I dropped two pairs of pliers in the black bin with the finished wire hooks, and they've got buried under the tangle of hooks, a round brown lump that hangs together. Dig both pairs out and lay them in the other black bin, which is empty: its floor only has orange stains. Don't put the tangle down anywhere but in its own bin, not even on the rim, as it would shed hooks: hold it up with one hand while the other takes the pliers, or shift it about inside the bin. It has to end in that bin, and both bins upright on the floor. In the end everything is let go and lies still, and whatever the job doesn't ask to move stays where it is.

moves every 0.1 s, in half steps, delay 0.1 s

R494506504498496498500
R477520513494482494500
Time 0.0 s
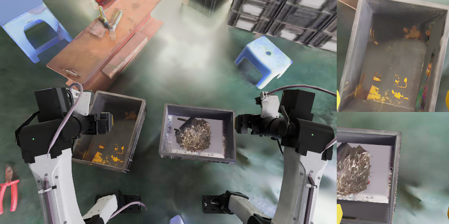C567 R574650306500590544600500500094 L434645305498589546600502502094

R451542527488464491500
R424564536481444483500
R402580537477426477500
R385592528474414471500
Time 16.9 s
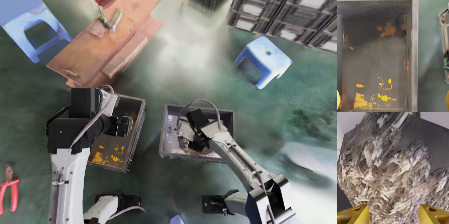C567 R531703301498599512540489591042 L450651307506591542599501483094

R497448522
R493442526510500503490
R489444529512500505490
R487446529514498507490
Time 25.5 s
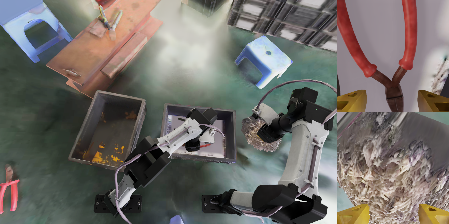C567 R595672304504599514575488565042 L527714302499600494507494400044

L484536497500500508500
L484532497500500508500
L484526499500500506500
L486520499500500506500
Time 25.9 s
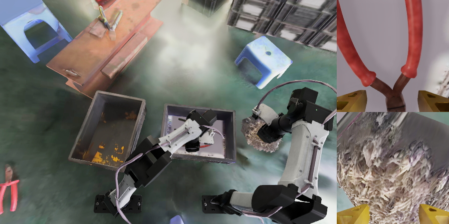C567 R595672304504599514575488565042 L527717302499600494507494400044

L486516499500500506500
L486516499500500506500
L486516499500500506500
L486516499500500506500
L488512499
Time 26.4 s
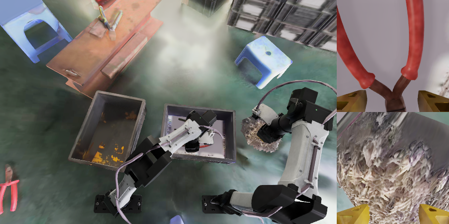C567 R595672304503599514575488565042 L526718301498600494507494400044

L492508500
L492508500
L492508500
L492508500
L492508500
L492508498
L492508500
L492508500
L492508500
L492508500
L492508500500500504460
L492508500500500504460
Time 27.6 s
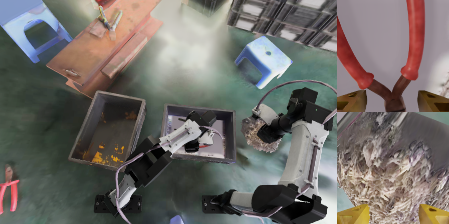C567 R595672304503599514575488565042 L526718302497600496507496400021

L494506494496500502479
L496506492496500500484
L496504492496500500483
L496504492496500502483
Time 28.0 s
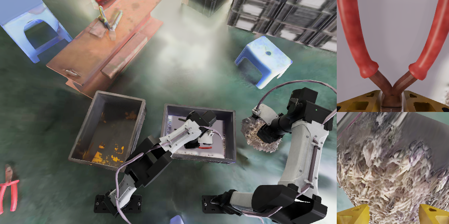C567 R595672304503599514575488565042 L526718302496600496506496400017

L496506492
L496504494
L498504494
L498504494
L498504494
L498504494
L498504494
L498506494
L498504494
L498504494
L498504494
L498504494
L498504494
L500474506
L503442516
L511394523504498492490
L526354533515498479490
L526328531521496473490
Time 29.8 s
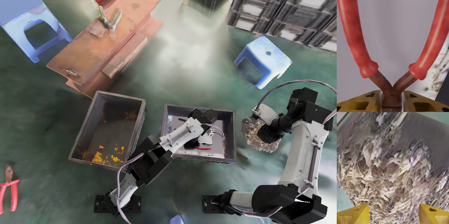C567 R595672304503599514575488565042 L524712301490599491506491401017

L522352529521496473490
L522338529524494469490
L503328524522492469490
L501358522521494473490
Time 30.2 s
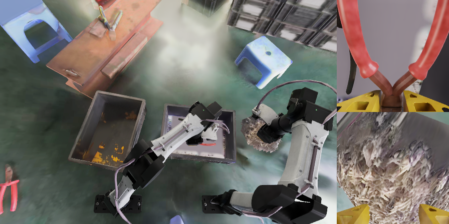C567 R595672304503599514575488565042 L526697302495600495506495400017

L495342524524492469490
L469370526519494475490
L443388529515494481490
L426404532513494485490
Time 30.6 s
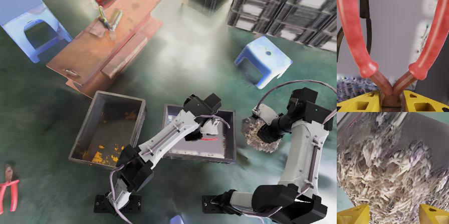C567 R595672304503599514575488565042 L521682306502600501509500400017

L445422523513496487490
L443438519511498487490
L431450516510500491490
L415452520510498493490
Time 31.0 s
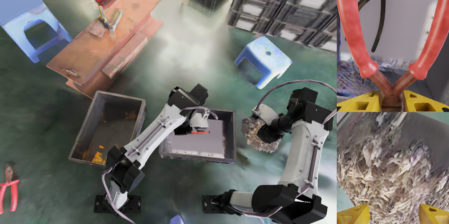C567 R595672304503599514575488565042 L510679309501600501512501401017

L433450515512500491490
L435450515514500491490
L429452518514500491490
L417454524514498493490
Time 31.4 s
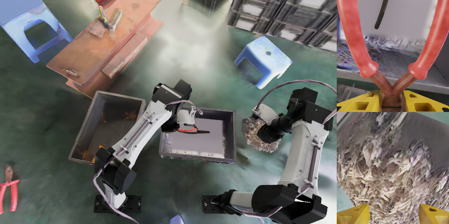C567 R595672304503599514575488565042 L498678312500600500513500401017

L435454521514500493490
L437454521516502493490
L431456520514502495490
L415456522514500495490
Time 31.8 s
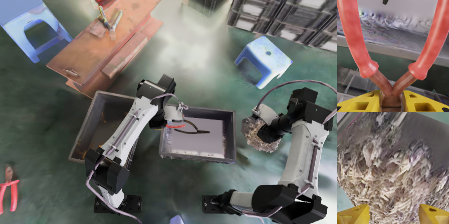C567 R595672304503599514575488565042 L487678315500600499515500401017

L433456517516500495490
L433458515516502497490
L429458518516502497490
L415458522516500497490
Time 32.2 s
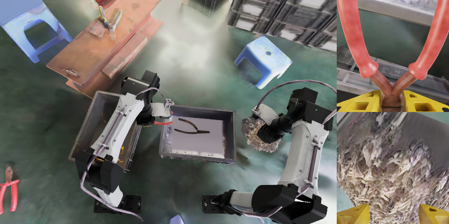C567 R595672304503599514575488565042 L475678318499600500516500401017

L431458518516500497490
L433458515516502499490
L431458518514502499490
L415458520514500499490
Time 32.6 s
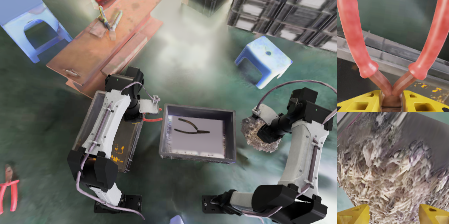C567 R595672304503599514575488565042 L463678321499600500517500402017

L435456519516500499490
L437456523516502501490
L431458526516502501490
L415462530514500501490
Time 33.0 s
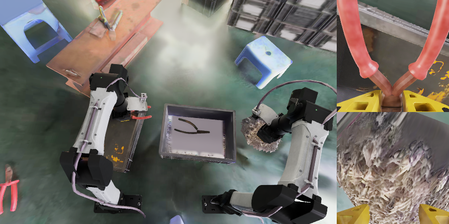C567 R595672304503599514575488565042 L452676324498600502519503402017

L431468526512500503490
L439488525510502503490
L439500525508500502490
L425512526506498502490
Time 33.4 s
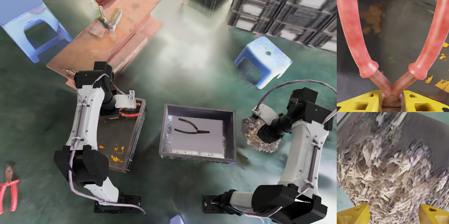C567 R595672304503599514575488565042 L441678326497600501519502402017

L443504523508498502490
L469520516506500502490
L488538509504500500490
L490560503500498498490
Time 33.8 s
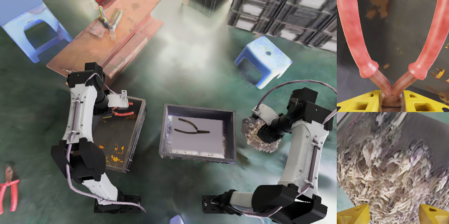C567 R595672304503599514575488565042 L434685329496600501520502402017

L492542500
L492544502498498498490
L492548506500496498490
L492564506498496498490
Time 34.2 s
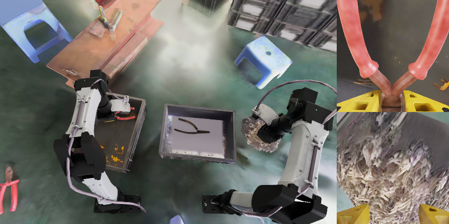C567 R595672304503599514575488565042 L434696328497600498520498402017

L494548502
L494540502500494498490
L492534506502494500490
L492534508502494500490
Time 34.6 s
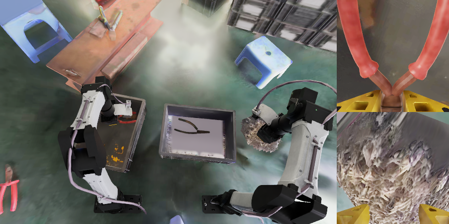C567 R595672304503599514575488565042 L434706327497600494520494402017

L492532506500494498490
L492522506502494500490
L492514508504494500490
L493504510504494500490
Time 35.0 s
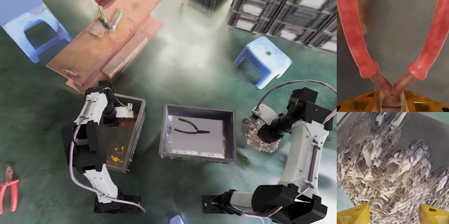C567 R595672304503599514575488565042 L434715327498600491520491402017

L493502510504494500490
L493502512506494500490
L493502512508494500490
L493504510506494500490
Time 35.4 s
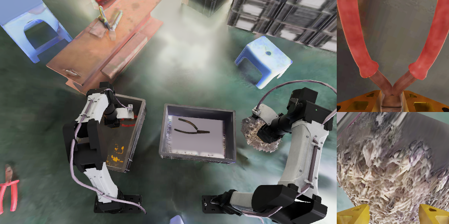C567 R595672304503599514575488565042 L434718327498600491520491402017

L493502510506494500490
L493500510506494500490
L492500508504494500490
L492498508504494500490
L493498510506494500490
L493500510506494500490
L492498508504494500490
L492498508504494500490
L493498510506494500490
L493498510506494500490
L492500508504494500490
L492500508504494500490
L493498510506494500490
L493498510506494500490
L492500508504494500516
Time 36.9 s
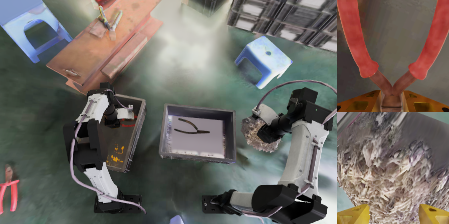C567 R595672304503599514575488565042 L434718327498600491520491402017

L492498508504494500516
L493500510506494500513
L491500520510494501500
L491500520510494501500
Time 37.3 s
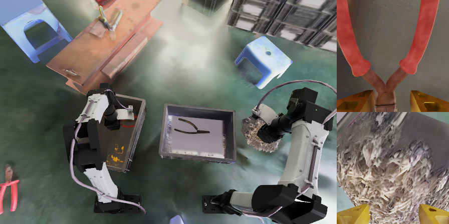C567 R595672304503599514575488565042 L435718325498599488520489403031

L491500520510494499500
L491454520510496501500
L491406520512498501500
L491362526518500501500
L492332534524500503500
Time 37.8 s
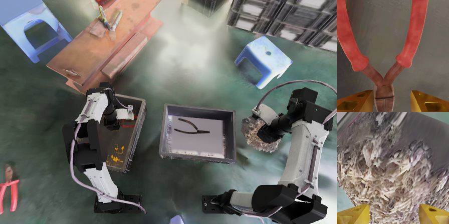C567 R595672304503599514575488565042 L435714324499599485520486403031

L492362536528500503500
L514366531528502503500
L537364514522504503500
L559376513524504501500
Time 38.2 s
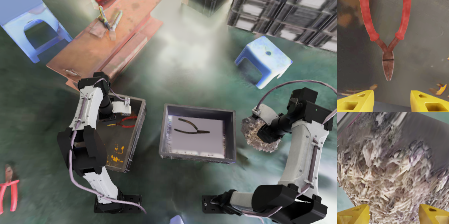C567 R595672304503599514575488565042 L436696326498599487519488402031

L577390516528504499500
L583410508526502497500
L558428507522498495500
L564438503520496493500
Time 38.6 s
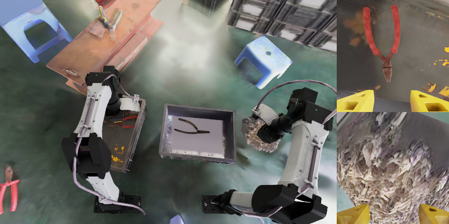C567 R595672304503599514575488565042 L447688326497600493513493401031

L574444500520496493500
L592446499520496491500
L572448498520496491500
L568454497518494491500
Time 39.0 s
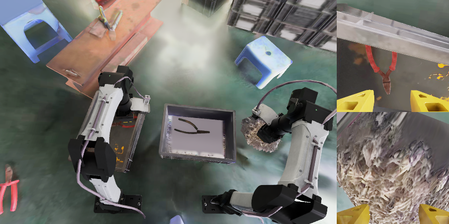C567 R595672304503599514575488565042 L460685325497600495510496401031

L574458494518494491500
L590460491515496489500
L570460492515496489500
L568460497515494489500
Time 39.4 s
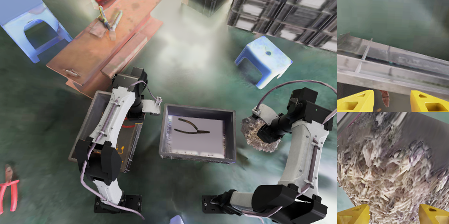C567 R595672304503599514575488565042 L471685324498600498508498400031

L576460496515494489500
L592458493515496489500
L572458498515496489500
L570458504515494487500
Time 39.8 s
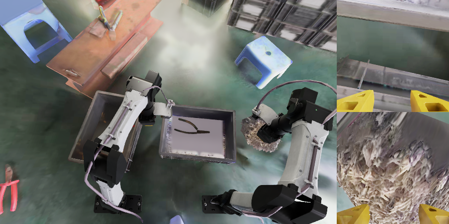C567 R595672304503599514575488565042 L482685321498600499506499400031

L579460508517494487500
L596462505517496487500
L576468506513496487500
L572472506511494489500
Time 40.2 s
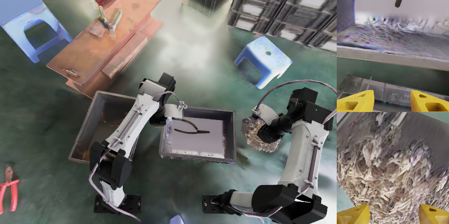C567 R595672304503599514575488565042 L494683320500600503505503400031

L578472506511494487500
L594470505511496487500
L576470504511496487500
L574470504509496489500
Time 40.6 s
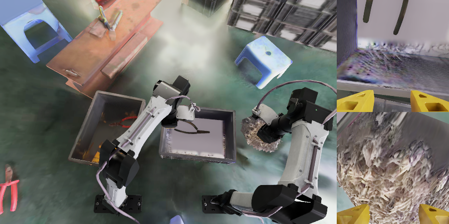C567 R595672304503599514575488565042 L505684319502600505504505400031

L578470504511496487500
L594472499511498487500
L570472496507496490500
L570474500509496489500
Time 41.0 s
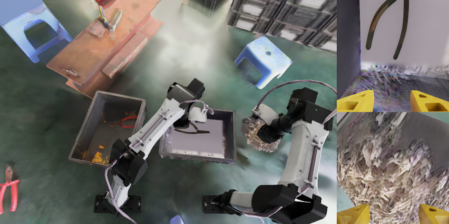C567 R595672304503599514575488565042 L516684319505600507502507400031

L574476502509496489500
L580478498509498489500
L568478497510498491500
L548488500506498496500
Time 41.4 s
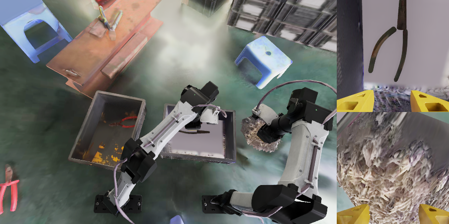C567 R595672304503599514575488565042 L529685317508599509500509400031

L532494504504498500500
L524500505502500502500
L522500505502500502500
L522492505504500500500
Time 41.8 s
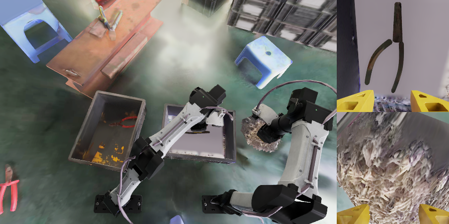C567 R595672304503599514575488565042 L532690317504600506499506400031

L520484505506500498500
L518482505506500496500
L516484505506500496500
L516486505504500498500
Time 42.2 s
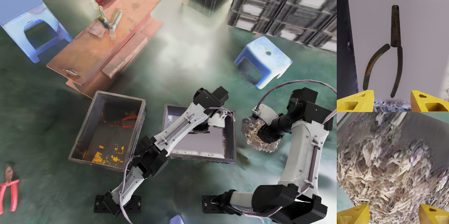C567 R595672304503599514575488565042 L534692317502600506498506400031

L516486503
L516482503506500496500
L512476503506500496500
L510472505508500494500
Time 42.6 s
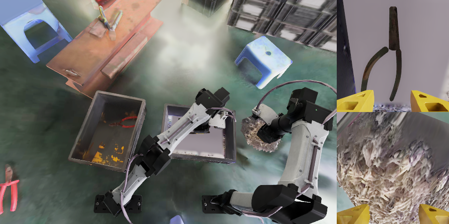C567 R595672304503599514575488565042 L535694317500600504497504400031

L510474505508500494500
L508476504506500496500
L508476504506498496500
L508476506506498494500
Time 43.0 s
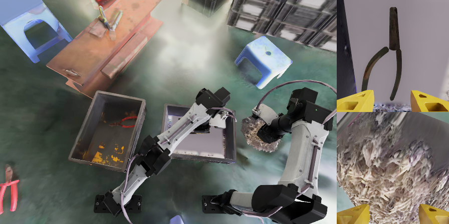C567 R595672304503599514575488565042 L535693317501600505497505400031

L504486502
L502490500
L500490500
L500490500
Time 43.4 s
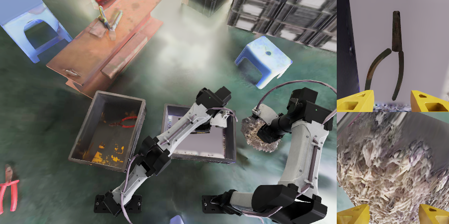C567 R595672304503599514575488565042 L536692317502600506497506400031

L502490500
L502490500
L500490500
L500492500
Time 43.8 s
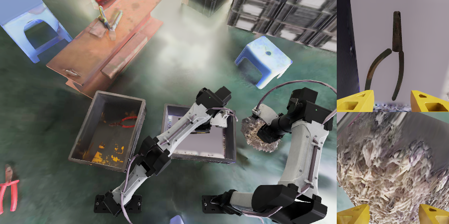C567 R595672304503599514575488565042 L536691317502600506498506400031

L500492500
L498492498
L500492500
L500494500
L500494500
L500494500
L498494500
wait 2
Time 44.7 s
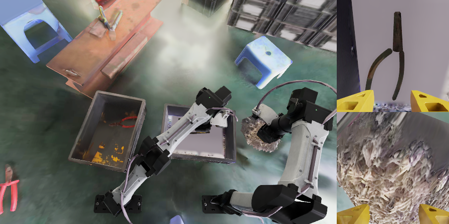C567 R595672304503599514575488565042 L536691317502600507498507400031

hold
hold
hold
hold
L508530500498500504516
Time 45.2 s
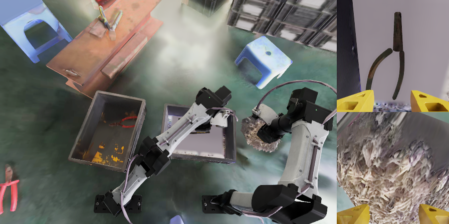C567 R595672304503599514575488565042 L536690317503600507498507400031

L516560499494500506516
L516574497492500508508
L520602497491500512500
L518624495485498517500
